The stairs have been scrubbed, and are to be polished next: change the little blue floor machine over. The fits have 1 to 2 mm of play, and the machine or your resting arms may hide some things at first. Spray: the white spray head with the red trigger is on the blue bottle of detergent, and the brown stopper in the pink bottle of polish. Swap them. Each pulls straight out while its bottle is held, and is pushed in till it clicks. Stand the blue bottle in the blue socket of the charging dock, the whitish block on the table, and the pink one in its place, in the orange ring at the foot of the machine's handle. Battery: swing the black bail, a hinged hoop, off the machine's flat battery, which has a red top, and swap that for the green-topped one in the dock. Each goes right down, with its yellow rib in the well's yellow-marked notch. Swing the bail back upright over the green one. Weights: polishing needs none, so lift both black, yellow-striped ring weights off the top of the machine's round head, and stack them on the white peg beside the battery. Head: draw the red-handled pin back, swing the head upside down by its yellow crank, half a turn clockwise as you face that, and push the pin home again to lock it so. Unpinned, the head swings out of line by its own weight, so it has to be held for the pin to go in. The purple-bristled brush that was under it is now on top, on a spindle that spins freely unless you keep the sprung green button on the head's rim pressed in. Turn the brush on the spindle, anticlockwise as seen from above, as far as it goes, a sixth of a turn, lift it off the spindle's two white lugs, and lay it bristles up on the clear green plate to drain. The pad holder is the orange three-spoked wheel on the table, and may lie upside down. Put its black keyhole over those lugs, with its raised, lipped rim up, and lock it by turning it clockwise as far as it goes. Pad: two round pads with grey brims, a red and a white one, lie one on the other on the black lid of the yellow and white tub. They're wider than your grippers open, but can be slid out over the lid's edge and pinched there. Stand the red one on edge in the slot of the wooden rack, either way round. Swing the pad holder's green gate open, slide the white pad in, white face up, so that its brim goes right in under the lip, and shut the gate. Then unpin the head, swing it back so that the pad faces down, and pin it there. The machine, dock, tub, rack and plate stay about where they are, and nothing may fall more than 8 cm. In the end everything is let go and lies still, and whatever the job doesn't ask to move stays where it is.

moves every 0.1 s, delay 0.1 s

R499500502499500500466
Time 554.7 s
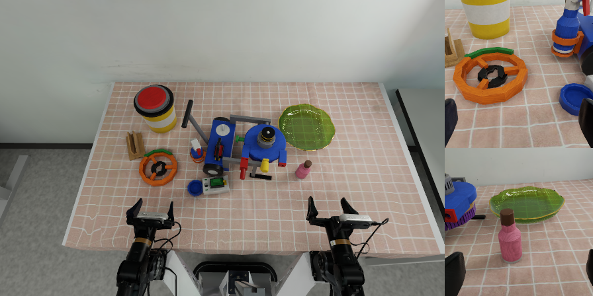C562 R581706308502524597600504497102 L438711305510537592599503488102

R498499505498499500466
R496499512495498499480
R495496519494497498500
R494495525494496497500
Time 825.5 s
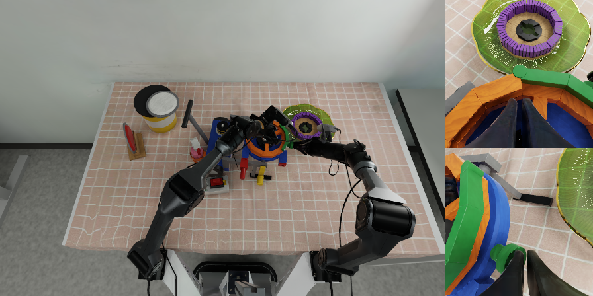C562 R561711360442565548581553525003 L544701372556573539557500418003

L508503482
L508504479
L509504477
L508505477
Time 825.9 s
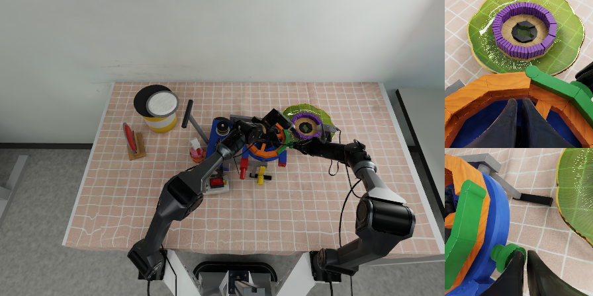C562 R561711360442566548581553525003 L545701368557572540557501418003

L506506477
L504506480
L503507483
L503507488
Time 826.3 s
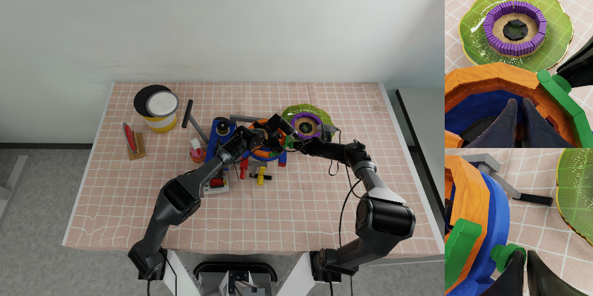C562 R561711360442566548581553525003 L546700363557572540557501418003

L503507491
L503507493
L503507493
L503507493
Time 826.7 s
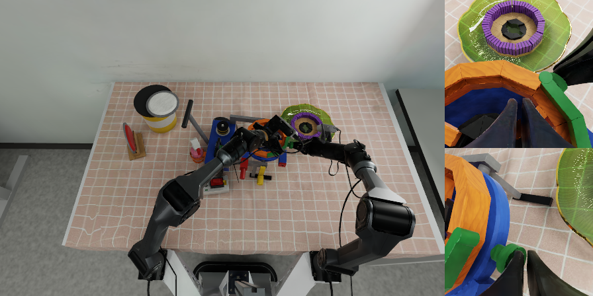C562 R561711360442566548581553525003 L546700362557572540557501418003

L503507493
L502505494
L502502495
L501496498
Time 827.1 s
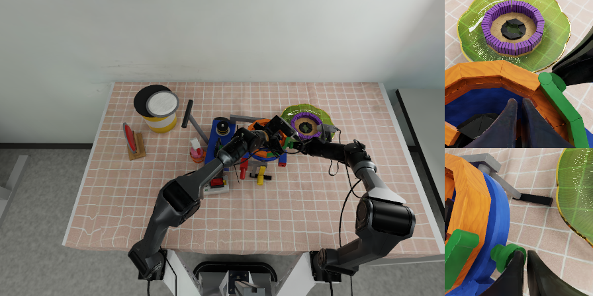C562 R561711360442566548581553525003 L547700362557572540557501418003

L501490500
L500490502
L499487506
L499486508
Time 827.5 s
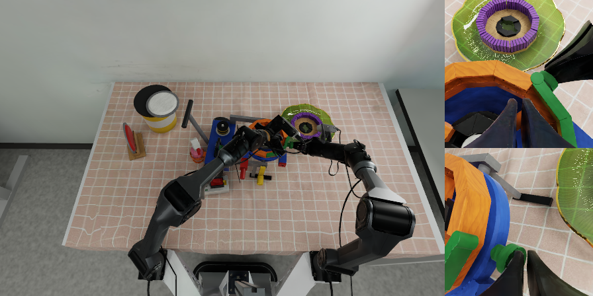C562 R561711360442566548581553525003 L547699360556574537556500417003

L498486509
L497487509
L497489509
L496489510
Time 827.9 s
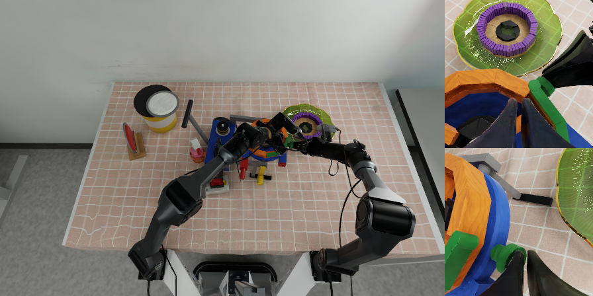C562 R561711360442566548581553525003 L548695360556574537555500417003

L496489510
L496490510
L496492510
L495495509
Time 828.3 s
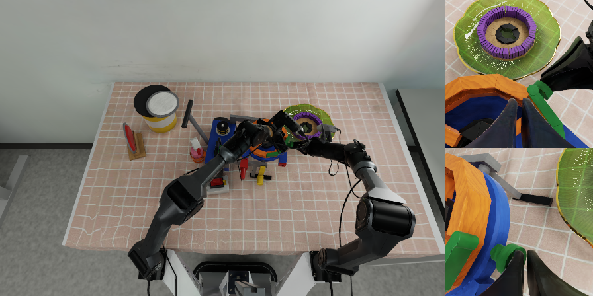C562 R561711360442566548581553525003 L548693361556574537555500416003

L495496509
L495496509
L495496509
L496497507
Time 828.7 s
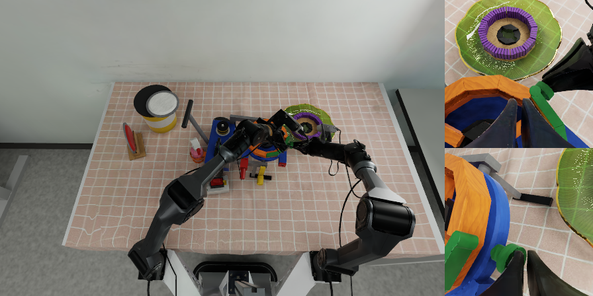C562 R561711360442566548581553525003 L548693362556574537555500417003

L498498504
L500498502
hold
hold
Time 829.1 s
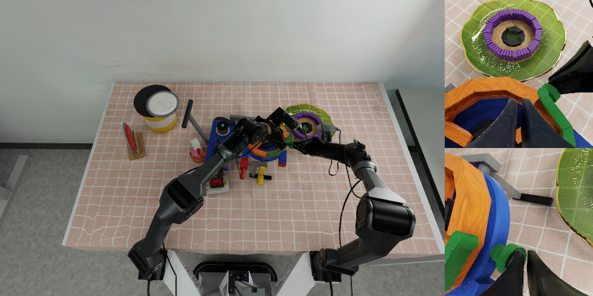C562 R561711360442566548581553525003 L547692363556573538556500417003

hold
hold
L499502503
L498502507
L498502508
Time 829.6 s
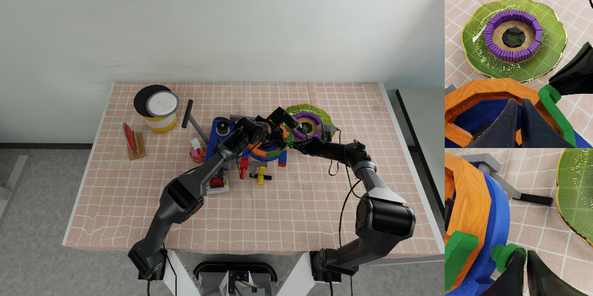C562 R561711360442566548581553525003 L547692364556573539557500418003

L498502508
L499502507
L499501507
L500501504
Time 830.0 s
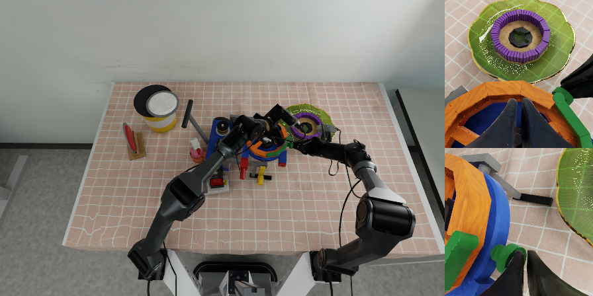C562 R561711360442566548581553525003 L546693367555573539558500418003

hold
L502499499
L502499498
L502499498
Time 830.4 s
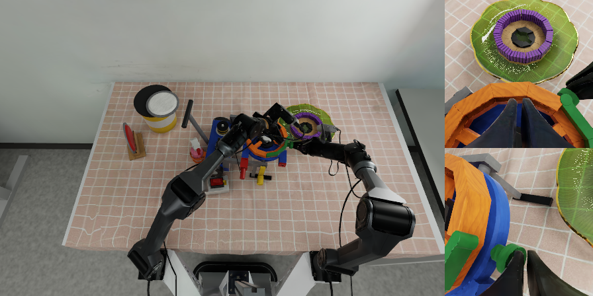C562 R561711360442566548581553525003 L545693368555573539558500418003

L502499498
hold
hold
hold
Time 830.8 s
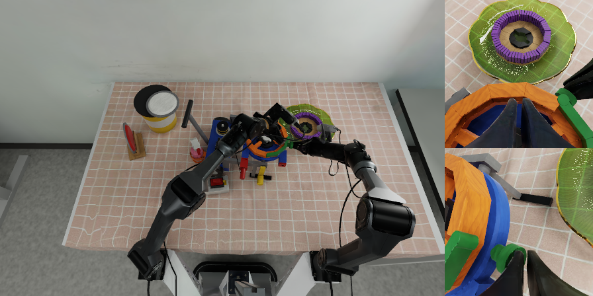C562 R561711360442566548581553525003 L546693368556573539557500418003

L496500501499498500500
L492500502499495500500
L482502504498490501500
L472501506497484502500
L465498510498480502500
L462496512499478502500
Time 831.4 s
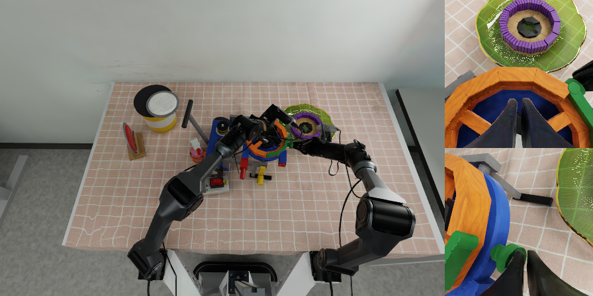C562 R561711360442566548581553525003 L541695368550577540565498424003

L465499511500480501500
L470503510500483501500
L481509507501489500500
L490514505501494500500
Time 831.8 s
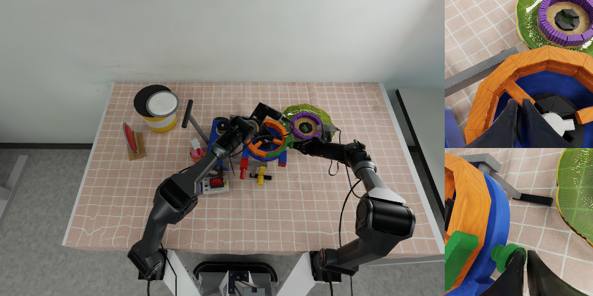C562 R561711360442566548581553525003 L531697371538579548579499438003

L496513503502497499500
L498510503
L498503503
L499497502
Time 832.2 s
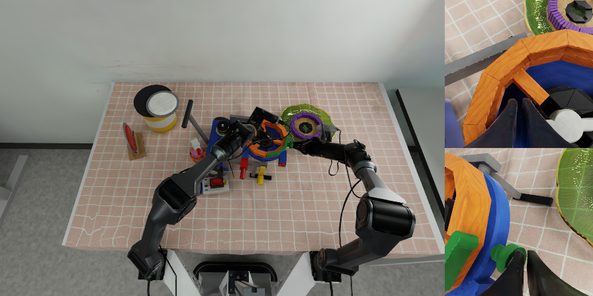C562 R561711360442566548581553525003 L529703371537579549581499441003

L499495502
L498495501
L499495502
L500495503
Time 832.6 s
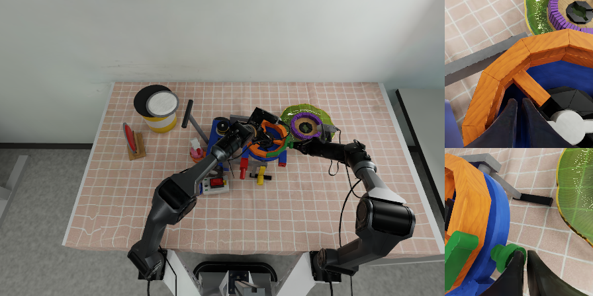C562 R561711360442566548581553525003 L529703371537579549581499441003

L503495505
L505496507
L508497508
L508503507
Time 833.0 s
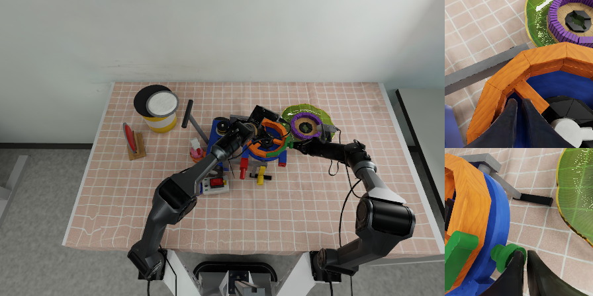C562 R561711360442566548581553525003 L530700373538577552581499442003

L506506504
L506507503
L507506502
L508506501
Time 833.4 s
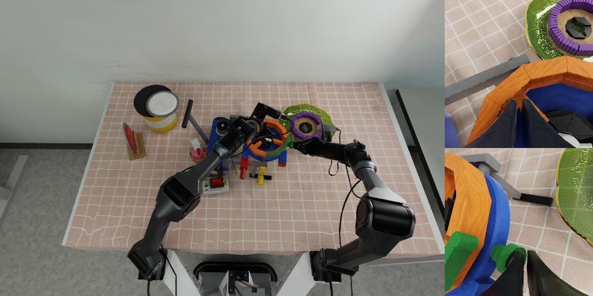C562 R561711360442565548581553525003 L532700375538576552582499442003

L508506499
L508506498
L506507498
L504507498
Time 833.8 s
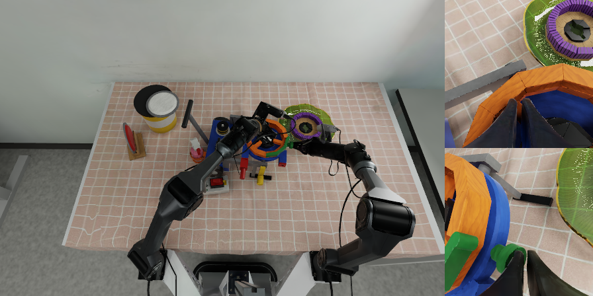C562 R561711360442565548581553525003 L534700376538577552582499442003

L502507498
L502507498
L502507498
L502506498
L501506498
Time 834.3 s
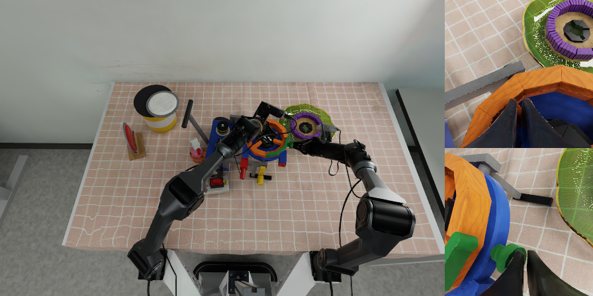C562 R561711360442565548581553525003 L534700376538577552582499442003

L501505498
L501505498
L501505498
L501505498
L501504498
L500504499
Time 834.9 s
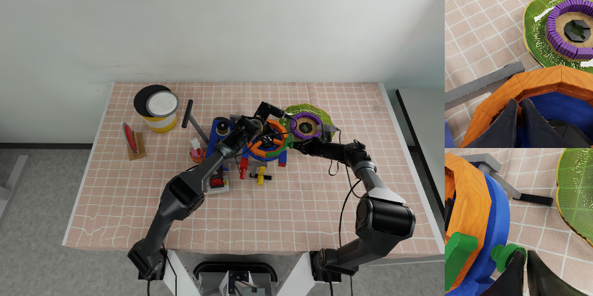C562 R561711360442565548581553525003 L535700376537577552582500442003

L500504499
L500503499
L500504499
L500503499
L500503499
L500503499
L500503499
L500503499
L500502499
L500502499
L500502499
L500502499
L500502499
L500502499
L500502499
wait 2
L500498499499501500524
L500495499499501500524
L499489498500502500512
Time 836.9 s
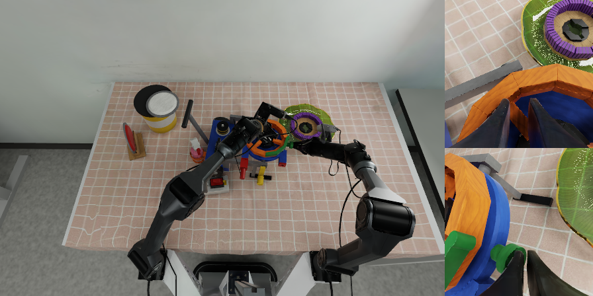C562 R561711360442565548581553525003 L536700375538577552581499442020

L494483499500502500500
L491484491500505500500
L489484484501508499500
L488485478501511498500
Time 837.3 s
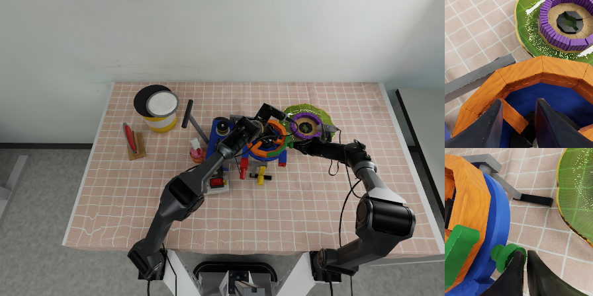C562 R561711360442565548581553525003 L535700372538579548578500438026

L490484480502511497500
L492482488503508497500
L492482492504507497500
L491481495504506497500
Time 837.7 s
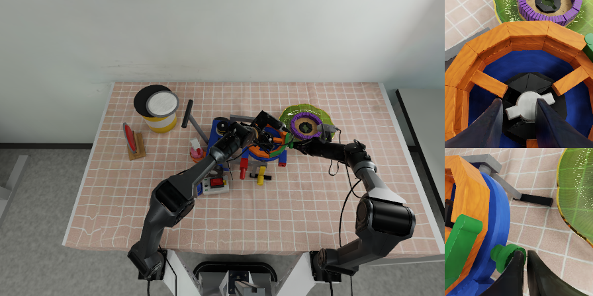C562 R561711360442565548581553525003 L532701363544580540570498429026

L491480497505505497500
L492479499505504497500
L492479501505503497500
L492478501505503497500
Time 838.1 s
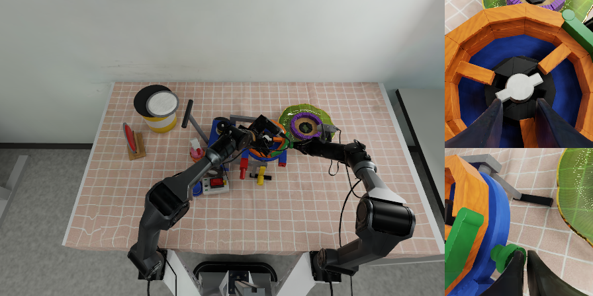C562 R561711360442565548581553525003 L531701359546581536564498423026

L492478501505503496500
L493476501505502496500
L494475504506501496500
L494475507505499496500
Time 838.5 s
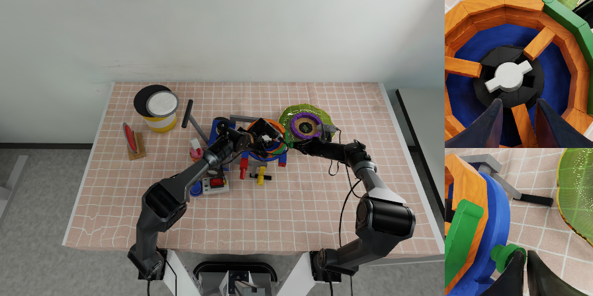C562 R561711360442565548581553525003 L531702356548581534560498420026

L494476508505498496500
L494476508505498496500
L494476508505498496500
L494476509505498496500
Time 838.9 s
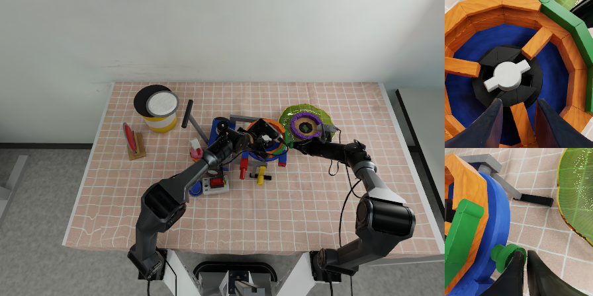C562 R561711360442565548581553525003 L530701356548581534560498420026

L495479509504498497500
L498482508504499497500
L500486505503500497500
L501490503503500498500
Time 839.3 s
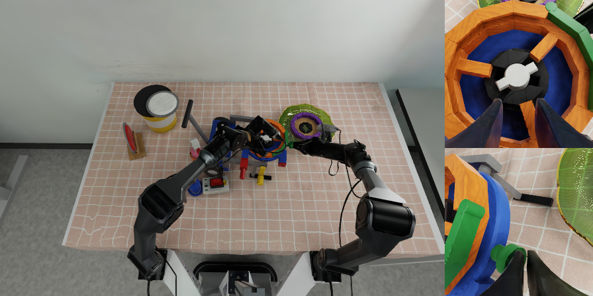C562 R561711360442565548581553525003 L529698357549580536561498421026

L502494502
L502496502
L502498502
L501499501
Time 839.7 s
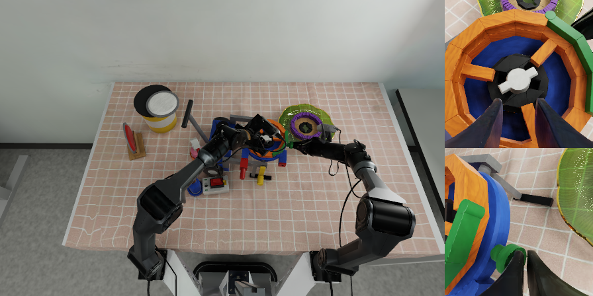C562 R561711360442565548581553525003 L529696358550578537561498421026

hold
hold
hold
hold
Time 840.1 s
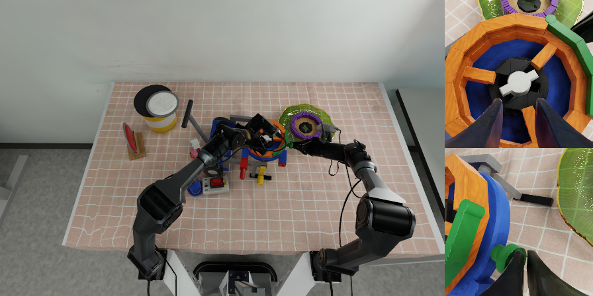C562 R561711360442565548581553525003 L529696358551578537561498421026

L498497501500497501500
L496493502500494501500
L494494504499486500500
L492497504498481500500
L491500505497477499500
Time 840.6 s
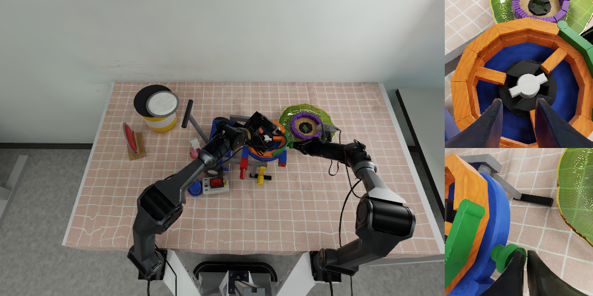C562 R561711360442565548581553525003 L528694360547578543568499427026

L490501506498476499500
L489501506498475499508
L488503506498474500508
L488505507497474500500
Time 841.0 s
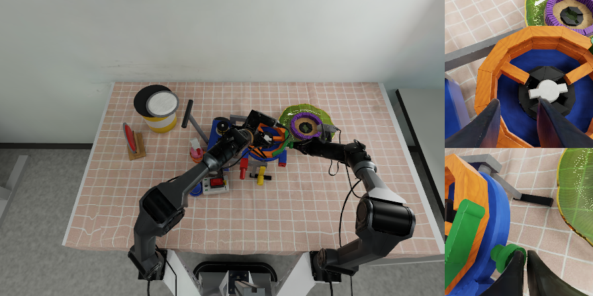C562 R561711360442565548581553525003 L525693362535577554585498447031

L488508507497474501500
L488509507497474501500
L488509506497474501500
L489508505497478501500
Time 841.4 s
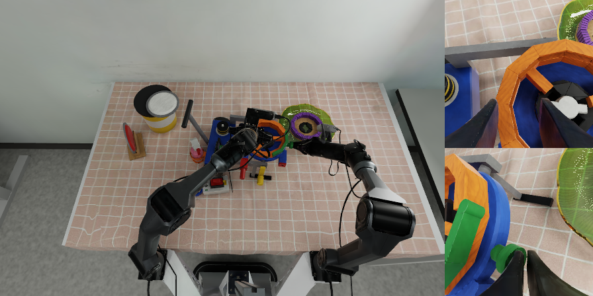C562 R561711360442565548581553525003 L521692366517577561597497477033

L490508503498482501500
L493508501498488501500
L496508499498494502500
L499507499498497502500
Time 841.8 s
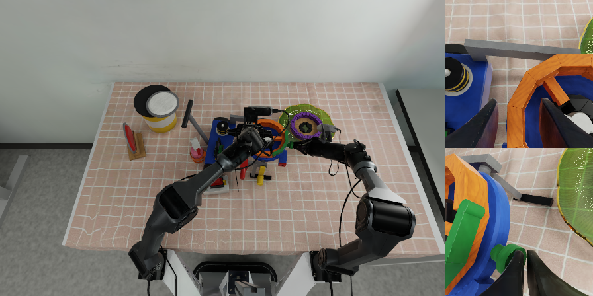C562 R561711360442565548581553525003 L519693367509578563600496491033

L499507498499498502500
L499510498
L499513498
L500519498
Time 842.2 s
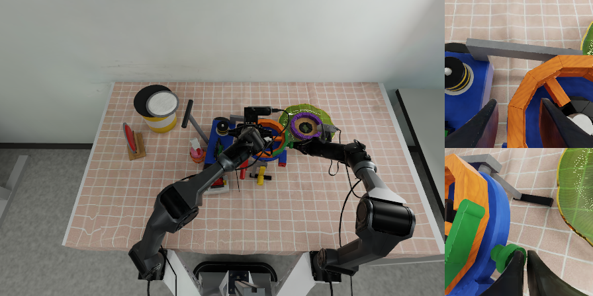C562 R561711360442565548581553525003 L519693367507578563600497492033

L501523499
L501522500
L501520500
L501513500
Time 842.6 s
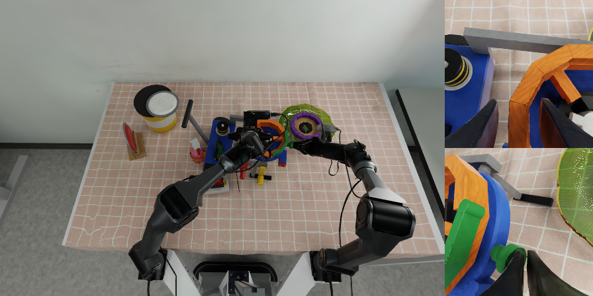C562 R561711360442565548581553525003 L519699367506578562600498493033

L501508500
L501505499
L500505499
L500506499
L500506499
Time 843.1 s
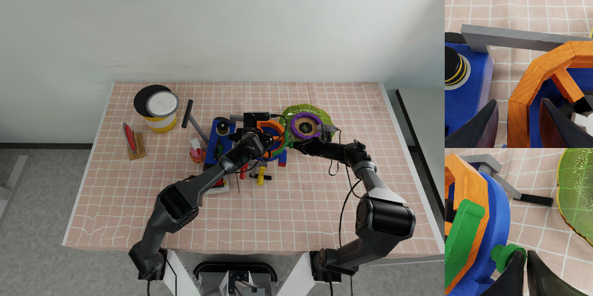C562 R561711360442565548581553525003 L519700367506578562600497493033

L501504499499500501467
L501503500499500500467
L500502500500500500482
L500501500500500500484
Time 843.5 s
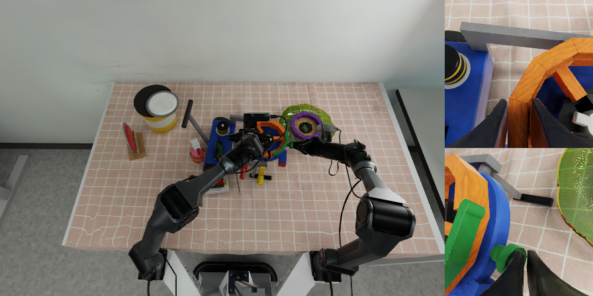C562 R561711360442565548581553525003 L519701366506578562600498493017

L500501500500500500484
L500501500500500500484
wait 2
L501501501500502500490
L501502501499503500490
L501502503499507501490
L501502505499509501490
L502502506500512500490
L502501507500513500490
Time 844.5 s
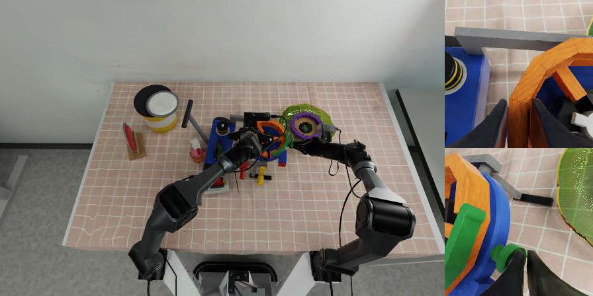C562 R561711360442565548581553525003 L519701368510578562599498487017

L502501507500513500490
L502501506500513500490
L503502506500513500490
L504502506500513501490
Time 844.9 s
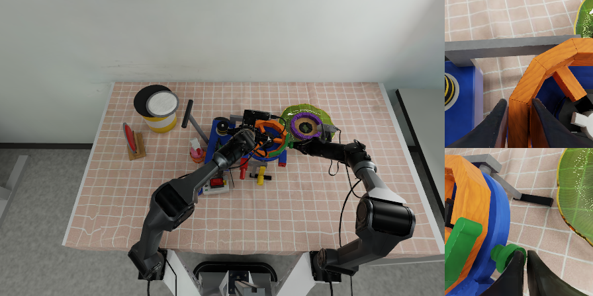C562 R561711360442565548581553525003 L520701370519578560596498473018

L504502506500513501490
L503501506500513501490
L503501507500513501490
L503501507500513501490
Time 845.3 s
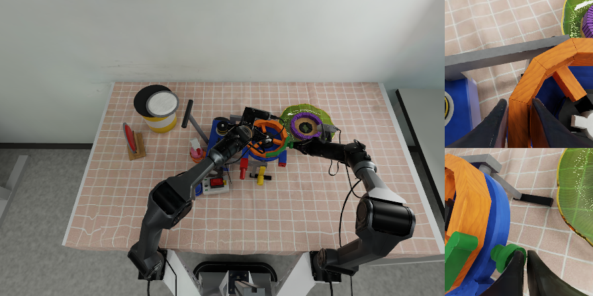C562 R561711360442565548581553525003 L521701372527578557592498460018

L504501506500513501490
L504502506500513501490
L504501506500513501490
L504501506500513501490
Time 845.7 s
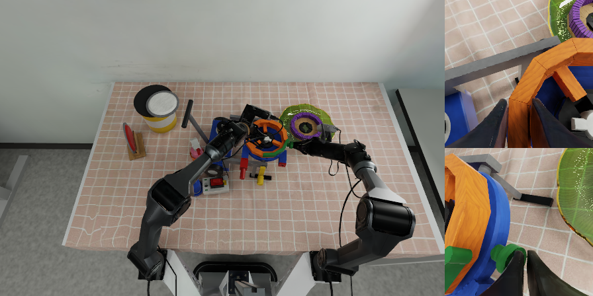C562 R561711360442565548581553525003 L522701374534578553585498448018

L504501505501511501490
L503501504501509500490
L502501503501507501490
L502501502501505501490
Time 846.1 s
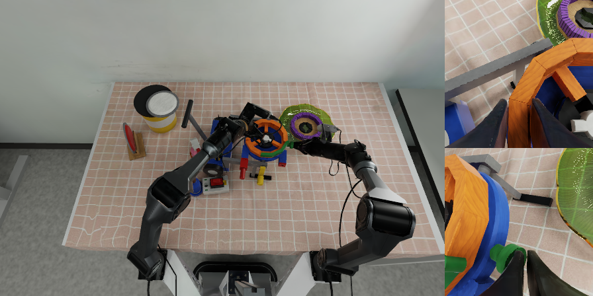C562 R562711360442565548581553525003 L523701375540577549580497440018

L501501502500504501490
L500501502501503501490
hold
hold
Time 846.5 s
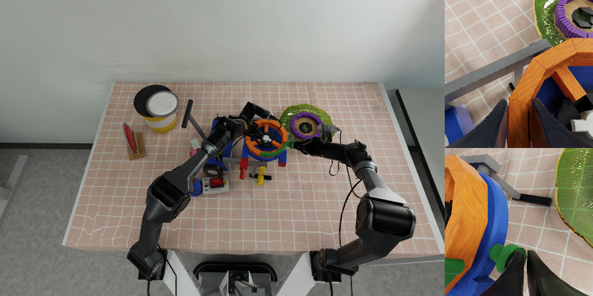C562 R562711360442565548581553525003 L523701375541577549579497438018

R498500500
R498500500
R498500500
R498500500
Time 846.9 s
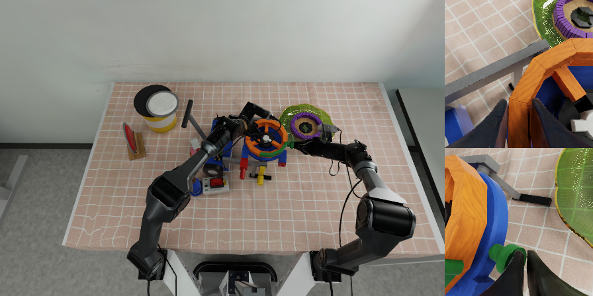C562 R562711360442565548581553525003 L524701376541577549578497438018

R498500500
R498500500
R497500500
R498500500
R498500500
R498500500
R497500500
R501500500
R504500499
R512500498
R520499497
R522499491499499498500
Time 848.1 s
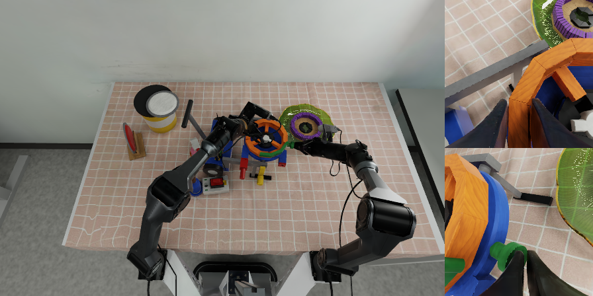C562 R562710359439564547579555527003 L524700376542577549577499436018

R525499488499500494500
R518498480498502488500 L499501498498497500490
R510496472498503484500 L498501497498495500490
R508497474498505484500 L497501497498494500490
